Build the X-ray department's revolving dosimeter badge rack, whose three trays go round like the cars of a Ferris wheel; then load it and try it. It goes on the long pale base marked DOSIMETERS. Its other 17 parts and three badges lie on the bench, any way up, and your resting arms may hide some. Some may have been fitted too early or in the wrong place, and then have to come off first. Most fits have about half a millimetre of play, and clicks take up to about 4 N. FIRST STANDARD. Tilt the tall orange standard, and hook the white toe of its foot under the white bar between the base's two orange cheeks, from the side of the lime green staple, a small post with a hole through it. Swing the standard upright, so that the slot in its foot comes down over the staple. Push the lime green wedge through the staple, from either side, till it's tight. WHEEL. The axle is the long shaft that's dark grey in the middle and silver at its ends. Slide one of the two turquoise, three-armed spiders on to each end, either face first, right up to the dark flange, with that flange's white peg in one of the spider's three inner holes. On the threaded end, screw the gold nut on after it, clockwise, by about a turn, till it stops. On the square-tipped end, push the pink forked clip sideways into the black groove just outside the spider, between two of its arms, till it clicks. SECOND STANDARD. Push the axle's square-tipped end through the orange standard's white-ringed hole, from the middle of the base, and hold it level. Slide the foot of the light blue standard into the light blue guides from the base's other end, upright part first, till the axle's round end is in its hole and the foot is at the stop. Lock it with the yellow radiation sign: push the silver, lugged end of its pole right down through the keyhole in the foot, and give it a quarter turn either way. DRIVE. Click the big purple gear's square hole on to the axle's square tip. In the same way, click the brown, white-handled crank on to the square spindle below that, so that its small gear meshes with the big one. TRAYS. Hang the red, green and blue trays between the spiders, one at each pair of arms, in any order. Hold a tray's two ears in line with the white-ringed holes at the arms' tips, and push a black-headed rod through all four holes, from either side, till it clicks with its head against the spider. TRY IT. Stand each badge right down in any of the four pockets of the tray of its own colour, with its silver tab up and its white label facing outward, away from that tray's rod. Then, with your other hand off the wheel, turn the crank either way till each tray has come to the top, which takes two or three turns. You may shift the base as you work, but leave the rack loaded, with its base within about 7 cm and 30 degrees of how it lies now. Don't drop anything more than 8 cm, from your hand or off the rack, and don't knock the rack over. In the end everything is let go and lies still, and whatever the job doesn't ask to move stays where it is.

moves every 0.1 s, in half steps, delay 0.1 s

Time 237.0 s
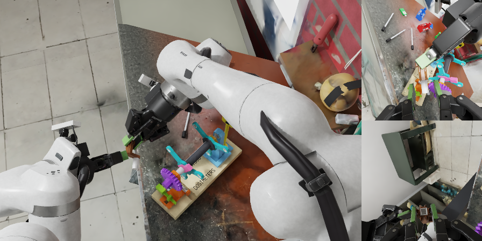C558 R462747378433561457565576506027e550650310 L459742368558561555576436492036e451635241

hold
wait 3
L508508510
L516516519
L514518519
